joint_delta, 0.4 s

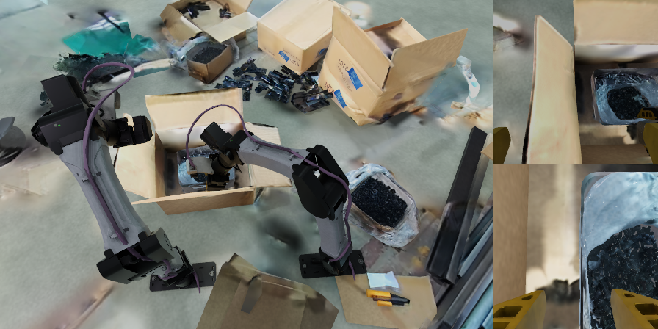R joints 46 114 88 -42 -20 -46, 280 141 102, 1 50 -86, 99 10 7, 45. L joints 25 82 109 -83 16 15, 292 321 352, 61 -1 -79, 8 -99 7, 94. Camera -139 40 872, 52 -3 -85, -7 -100 -1

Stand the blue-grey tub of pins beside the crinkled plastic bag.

R507537445615505517499
